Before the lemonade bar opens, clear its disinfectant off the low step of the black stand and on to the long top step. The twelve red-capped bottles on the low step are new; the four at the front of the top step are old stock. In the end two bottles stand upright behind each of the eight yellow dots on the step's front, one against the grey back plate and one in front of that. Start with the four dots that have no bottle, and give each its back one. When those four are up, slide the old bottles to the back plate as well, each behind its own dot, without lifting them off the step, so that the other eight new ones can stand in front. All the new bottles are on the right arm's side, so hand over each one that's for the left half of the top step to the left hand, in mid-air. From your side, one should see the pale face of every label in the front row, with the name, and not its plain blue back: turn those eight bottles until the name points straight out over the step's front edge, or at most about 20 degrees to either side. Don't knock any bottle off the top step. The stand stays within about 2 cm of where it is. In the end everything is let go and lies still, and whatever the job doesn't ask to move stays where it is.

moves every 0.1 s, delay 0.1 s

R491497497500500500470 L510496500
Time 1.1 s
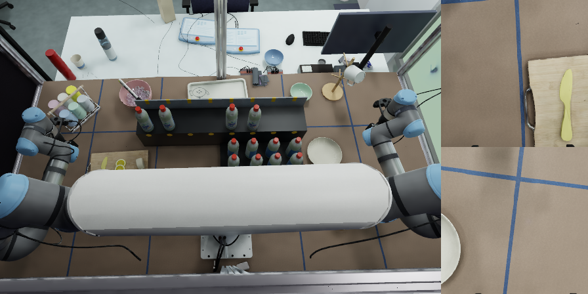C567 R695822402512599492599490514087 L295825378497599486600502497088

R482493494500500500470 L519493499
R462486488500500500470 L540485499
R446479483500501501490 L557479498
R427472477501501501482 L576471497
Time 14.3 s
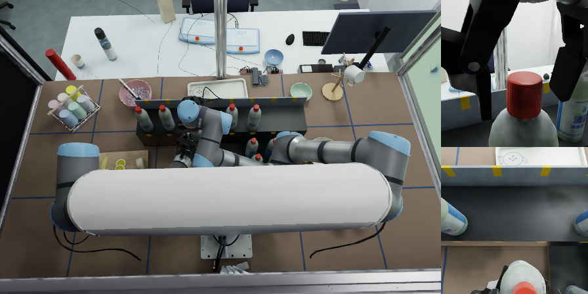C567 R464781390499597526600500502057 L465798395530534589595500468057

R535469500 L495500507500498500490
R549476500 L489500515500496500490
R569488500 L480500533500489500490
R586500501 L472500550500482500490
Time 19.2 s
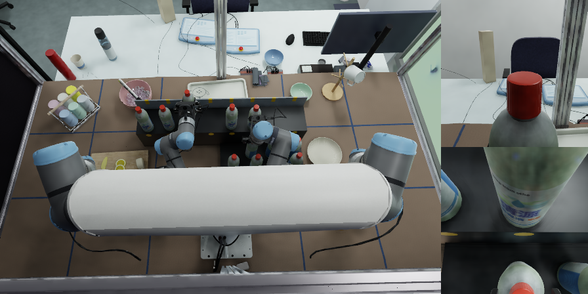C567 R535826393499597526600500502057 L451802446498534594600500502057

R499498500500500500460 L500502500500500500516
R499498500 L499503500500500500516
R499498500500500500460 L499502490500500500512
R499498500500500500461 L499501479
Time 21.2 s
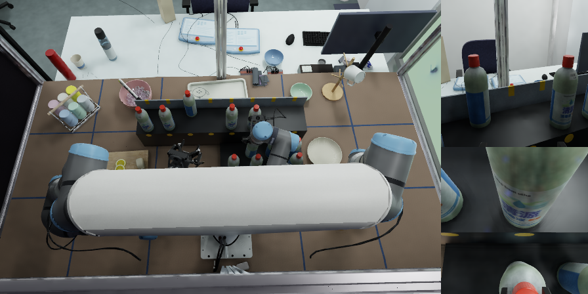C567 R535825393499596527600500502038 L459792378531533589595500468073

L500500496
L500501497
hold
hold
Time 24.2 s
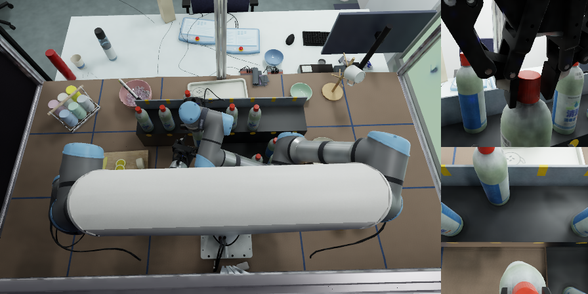C567 R465784390500596526600500502038 L463796388531534589595500467087

R496498498 L507507521
R497498499 L504504513
R498499499 L502502507
L501500504
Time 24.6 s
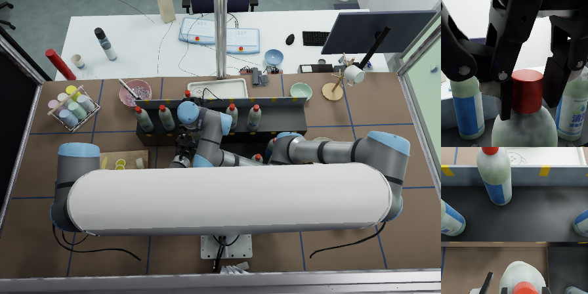C567 R464783390500596526600500502038 L465798394531534589595500467087

hold
hold
hold
hold
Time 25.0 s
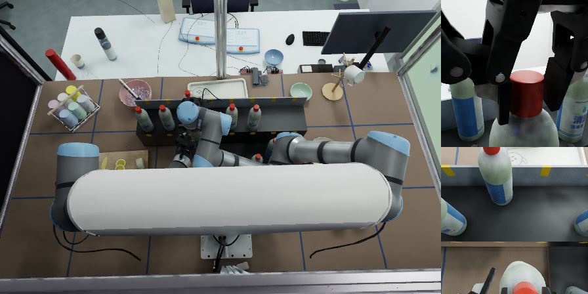C567 R464783390500596526600500502038 L465798395531534589595500467087

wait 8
L501501500500500500460
L502501501500500500460
L502501501500500500460
hold
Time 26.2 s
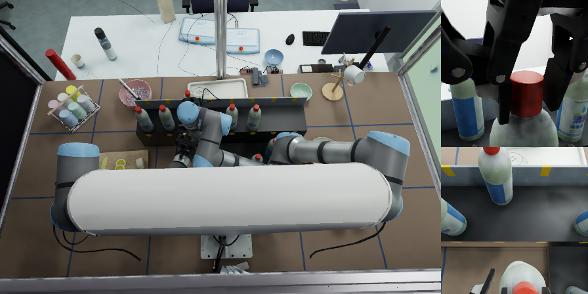C567 R464783390500596526600500502038 L465798395531534589595500467080

L501501501500500500460
L501501500500500500460
L501500500500500500460
L500500500500500500460
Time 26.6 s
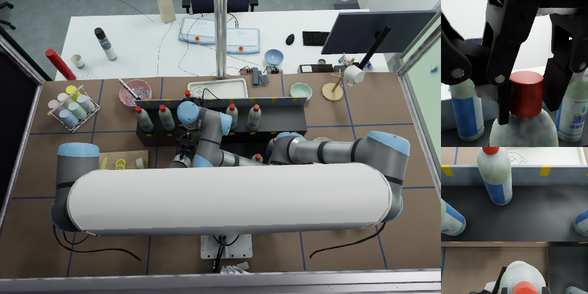C567 R464783390500596526600500502038 L465798395531534589595500467059

R499498500499499501520
R499498500499499501520
R499497500499499501520
R499497500500500501520
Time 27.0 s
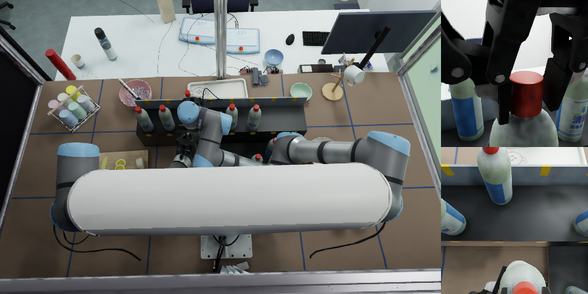C567 R464783390500597526600500502038 L465798395531534589595500467059

R500489500500500500518
R502482499
R510472499
R518464499
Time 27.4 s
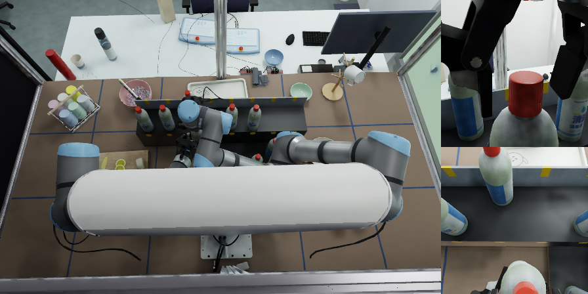C567 R464781390499597526600500502058 L466798395531534589595500467058

R535468500
R548474500
R568485500
R584497500
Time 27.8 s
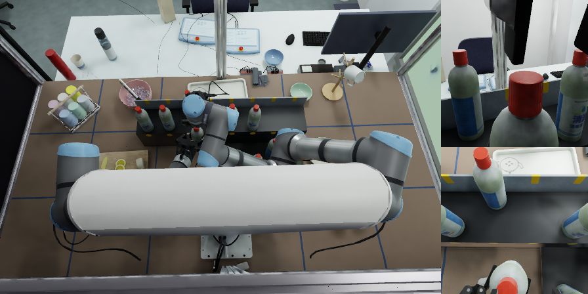C567 R473773390499597526600501502058 L465799395531534589595500467058

R597504500 L506500507500498500490
R605508500 L512500515500496500490
R609510500 L520500532500488500490
R611510499 L527501548500482500490
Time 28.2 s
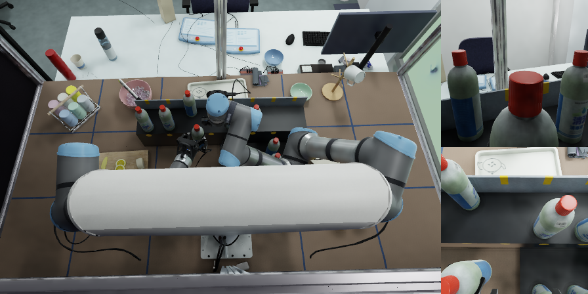C567 R493773391499597526600501503058 L467798396529534589595500469058

R611513499 L529501568500473500490
R611515499 L529501584500468500490
R608525499 L525500593500473500490
R605534498 L520500598500479500490
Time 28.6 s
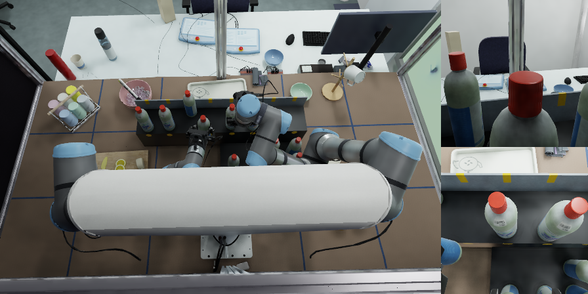C567 R519776392499597526600500502058 L473800411512534593599500487058

R597548498 L514499592500487500490
R591559497 L510500584500493500490
R579570497 L507500569500496500490
R570578497 L505500556
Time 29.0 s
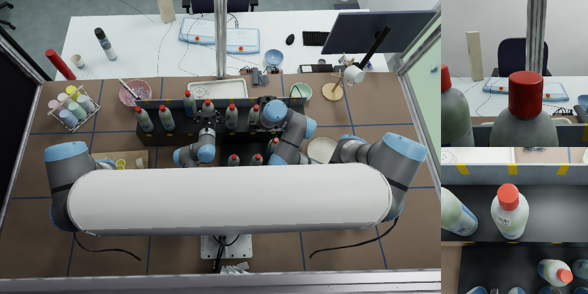C567 R543787392499597526600500502058 L477800432499534594600500501058

R558577497 L503500538
R548574497 L502500524
R538563497 L501500514
R530553497 L501499508
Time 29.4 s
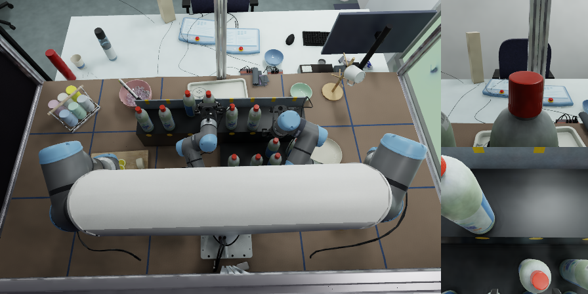C567 R559807392499597526600501503058 L477800443498534594600500502058

R521537498 L500499504
R513524498
R507514499
R504508499 L500500498
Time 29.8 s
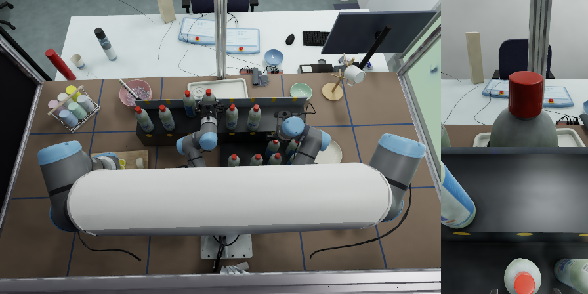C567 R563814392499597526600501503058 L477800445498534594600500502058

R502505500 L500500497
R501504500 L500500497
R501503500 L500500497
L500501498
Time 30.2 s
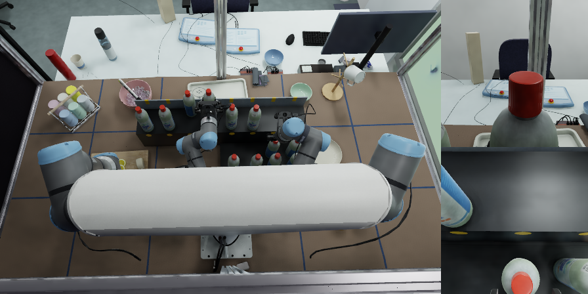C567 R564816392499597526600500502058 L477799445498534594600500502058

L500501498
hold
hold
hold
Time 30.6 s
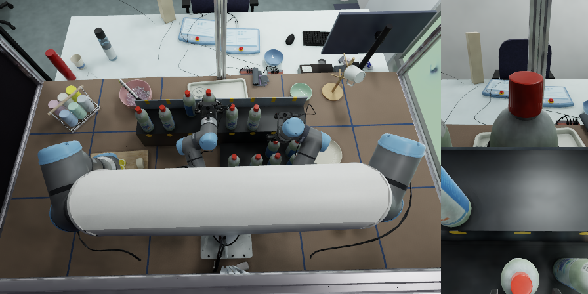C567 R564816392499597526600500502058 L477800444498534594600500502058

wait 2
R500505503 L500504503
R500511506 L500508505
R499520507 L500509506
R500527507 L500509506
R500527505 L500506505
R500525503 L500503504
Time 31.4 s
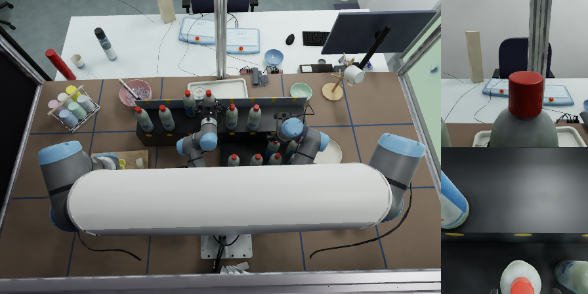C567 R564820393499597526600500502058 L477802445498534594600500502058

R500518501 L500501503
R500512500 L500500503
R500507500 L500499502
R500504500
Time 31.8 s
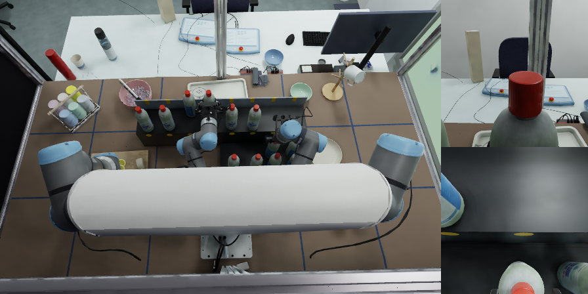C567 R564825394499597526600500502058 L477803446498534594600500502058

hold
hold
hold
hold
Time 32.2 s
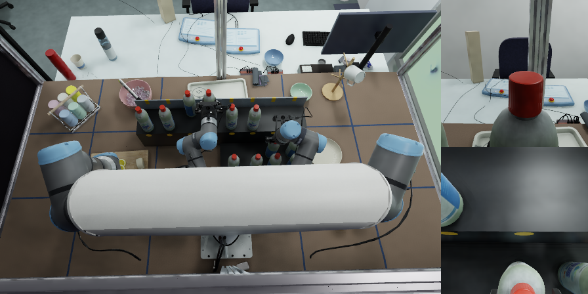C567 R564826394499597526600500502058 L477802446498534594600500502058

hold
hold
R500498500500500500460 L500501500500500500515
R500498500500500500460 L500501500500500500515
R500498500500500500460 L500502500500500500515
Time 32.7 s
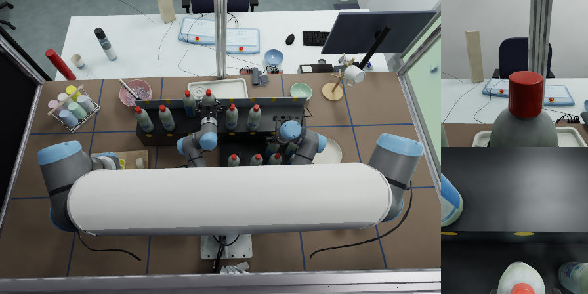C567 R564826394499597526600500502058 L477802446498534594600500502058

R500498500 L500502500500500500515
R500498500500500500460 L500501491500500500511
R500498500500500500461 L500500482
R499498501500500501461 L500501463
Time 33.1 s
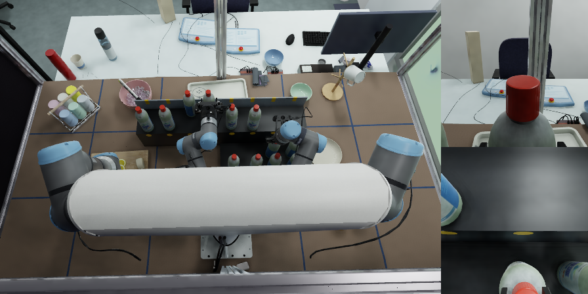C567 R564826394500597526600500502038 L477802446498534594600500502073

R499499501500500501462 L500502447
L499502428500503501500
L499502414500505501500
L493499405500511501500
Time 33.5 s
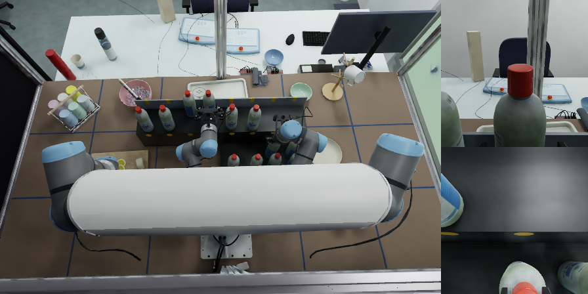C567 R564825394499597526600501502038 L478802434498534594600500502073

L488496400500516500500
L478490400500520500500
R501502500 L469484402500523500500
R501501499 L462479408499523500500
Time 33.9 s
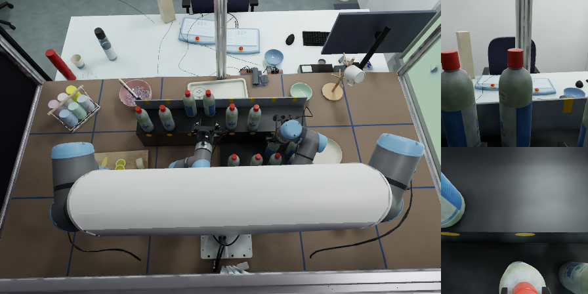C567 R564825394498597526600501502038 L476801411509534594600500490073

L457476414499523500500
L458477425500517500500
L460478434500512500500
L467483447500507500500
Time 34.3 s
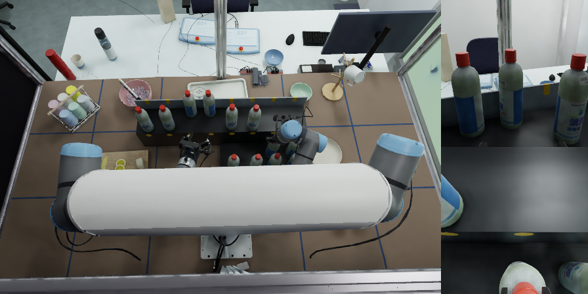C567 R564825394499597526600501502038 L467796390526534590596500472073

L473486457500504501500
L482491471
L489495482
L494498490
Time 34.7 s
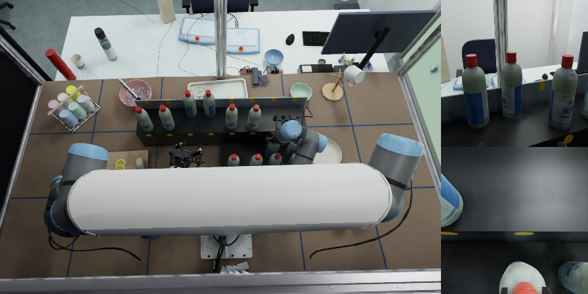C567 R564825394499597526600501502038 L460792379530534589595500468073

L497500495
L499501497
hold
hold
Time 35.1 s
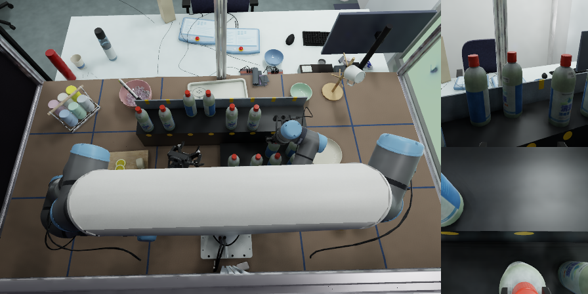C567 R564825394499597526600501502038 L459791377530534589595501468073

L501501501
L501501502
L501501502
L501501502
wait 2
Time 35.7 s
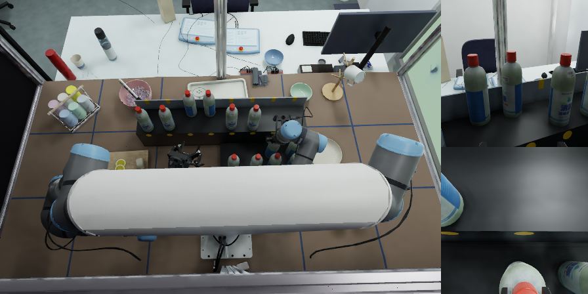C567 R564825394499597526600501502038 L459792377530534589595501468073

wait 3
R500490501
R500479501
R501457501
R501437500
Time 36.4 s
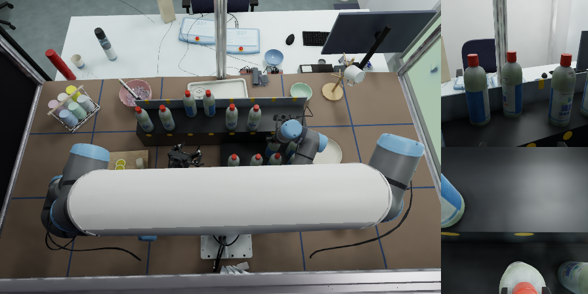C567 R564823394499597526600501502038 L459792377530534589595501468073

R502418500
R503404499
R503404503
R504407507
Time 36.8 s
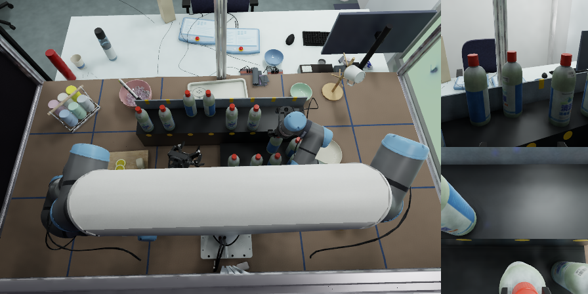C567 R564805394499597526600501502038 L459792377530534589595501468073

R504423520
R503438531
R502459552
R502477570
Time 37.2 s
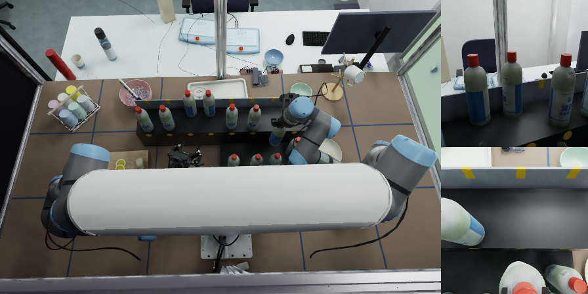C567 R564786398499597526600501502038 L459792377530534589595501468073

R502491587
R501500598
R501504596
R501506591
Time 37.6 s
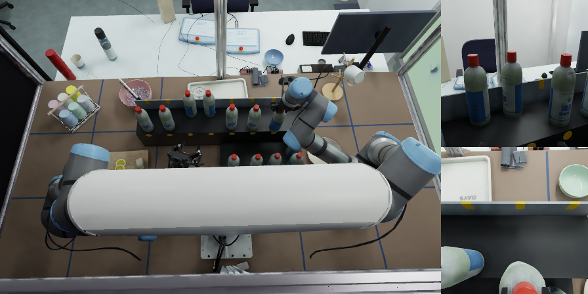C567 R564783417499597526600501502038 L459792377530534589595501468073

R502506575
R502505561
R501504542
R501502526
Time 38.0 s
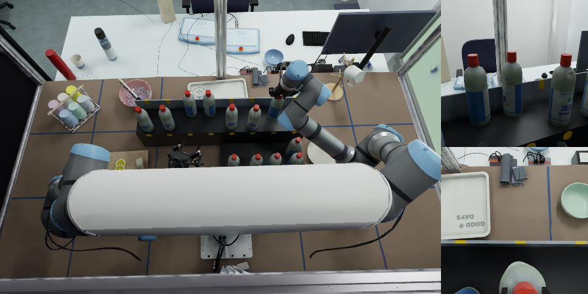C567 R564784436499597526600501502038 L459792377530534589595501468073

R500501514
R500500507
R500500503
hold
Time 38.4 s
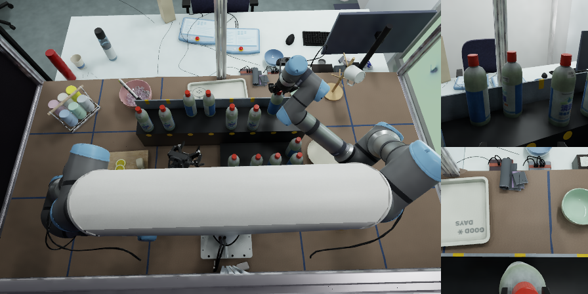C567 R564785441499597525600501502038 L459792377530534589595501468073

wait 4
R500504502
R500508504
R500509505
R500510505
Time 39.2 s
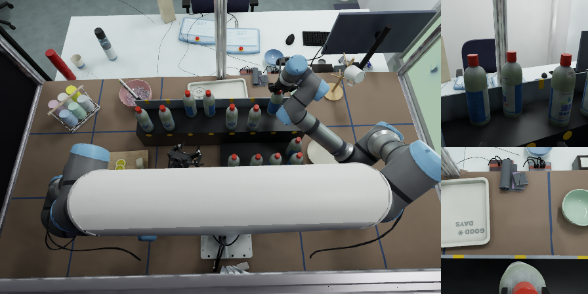C567 R564785442498597526600501502038 L459792377530534589595501468073

R501509503
R501507502
R501505500
R501503500
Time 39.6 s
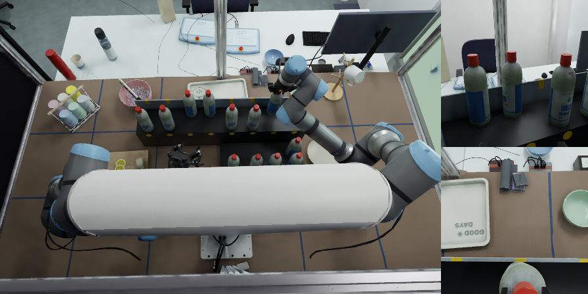C567 R564786443498597526600501502038 L459792377530534589595501468073

R500503499
R500503499
R500502499
hold
hold
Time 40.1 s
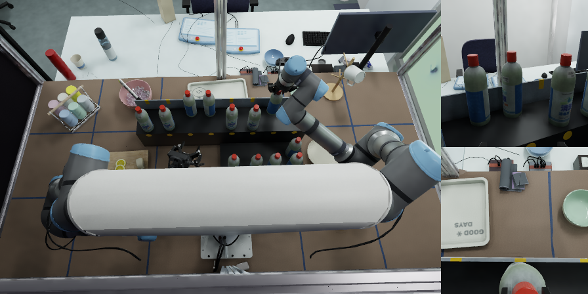C567 R564787443499597526600501502038 L459792377530534589595501468073

hold
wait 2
R500499500500500499520
R500499500500500499520
R500498500501500499520
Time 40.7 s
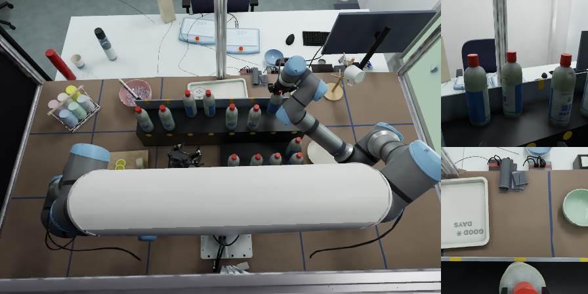C567 R564787443499597525600501502038 L459792377530534589595501468073

R499497500501499500520
R499490499501499500518
R500483498
R503477493
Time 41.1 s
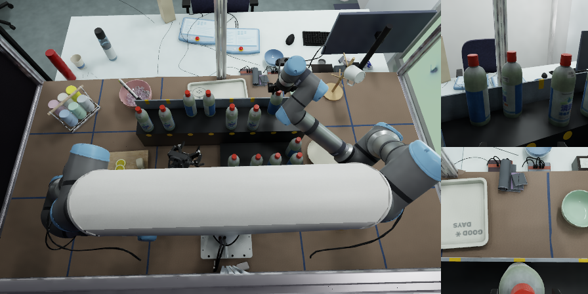C567 R564786443499597526600500503057 L459792377530534589595501468073

R507473489
R512482480
R516492472
R523511461
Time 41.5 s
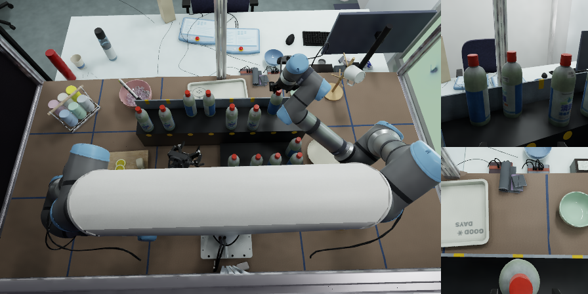C567 R565781440499596527600500503057 L459792377530534589595501468073

R529527451
R534542441
R537551434
R539556429
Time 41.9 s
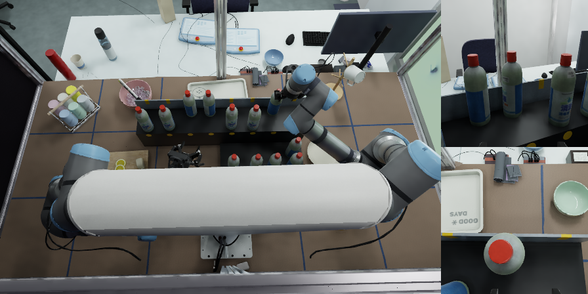C567 R573787428499596526600500503057 L459792377530534589595501468073

R541559426
R540559426
R540558427
R536552433
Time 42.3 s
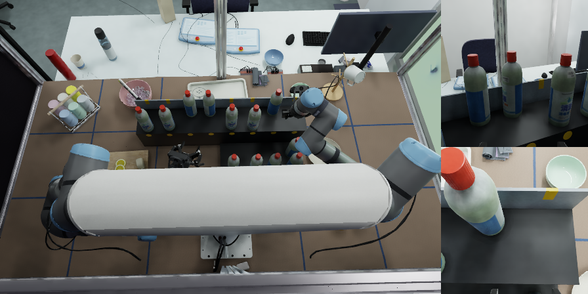C567 R581800413499596526600500503057 L459792377530534589595501468073

R533547440
R527538450
R522531459
R515521472
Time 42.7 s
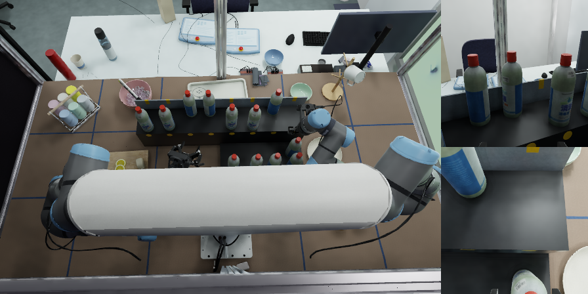C567 R590813397499596527600500503057 L459792377530534589595501468073

R510513483
R506507491
R503503495
R502502497
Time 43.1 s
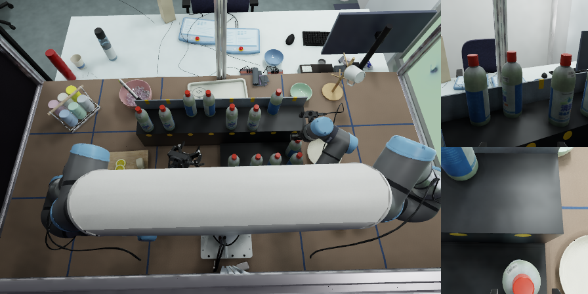C567 R592816393499596527600500503057 L459792377530534589595501468073

R501501498
hold
hold
hold
